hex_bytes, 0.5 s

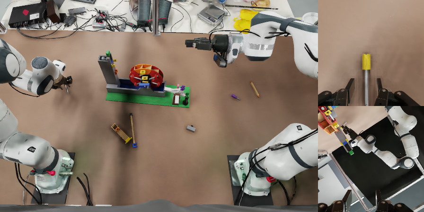R 143 639 629, -100 2 1, -2 -54 -84, 43. L -581 1063 663, -11 96 24, 90 0 43, 43. Camera 1092, 2 90 45, 100 -2 0

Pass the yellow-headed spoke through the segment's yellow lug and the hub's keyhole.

80080080080080080084180480182B80080080083F
